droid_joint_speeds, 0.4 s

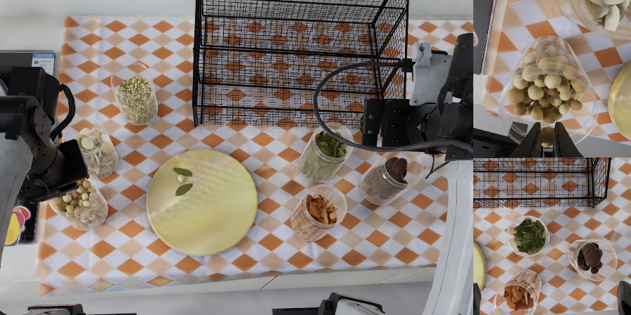R joints -14 77 98 -83 -6 -10, 277 -281 304, 46 -2 -89, -4 -100 0, 97. L joints 0 82 72 -81 0 -22, 232 229 157, -1 -1 -100, 37 -93 0, 11. Camera -2 6 878, 37 -8 -93, -3 -100 7

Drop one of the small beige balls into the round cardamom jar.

[0.00, 0.00, 0.00, 0.00, 0.00, 0.00, 0.00, -0.01, -0.01, 0.00, 0.01, 0.00, 0.00, 0.95]
